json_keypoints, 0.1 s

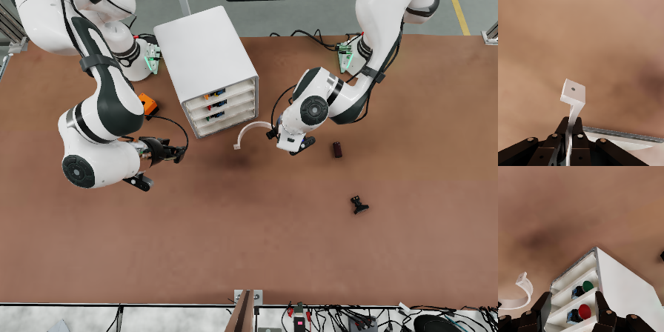R 519 -223 276, -49 24 -84, -43 -90 0, 54. L 407 113 156, -31 -18 -93, 54 -84 -2, 8. Camera 859 32 1049, -33 -2 -94, 0 100 -2
{"right": {"points": [578.6, -251.0, 376.1, 535.3, -189.4, 275.7, 503.2, -255.8, 275.8]}, "left": {"points": [444.0, 133.9, 268.2, 414.6, 100.7, 155.8, 399.6, 124.3, 156.3]}}

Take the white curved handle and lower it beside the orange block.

{"right": {"points": [574.7, -238.3, 359.6, 530.3, -172.8, 262.1, 495.5, -237.7, 262.3]}, "left": {"points": [451.4, 89.1, 272.2, 420.6, 54.6, 160.9, 408.9, 71.2, 160.9]}}
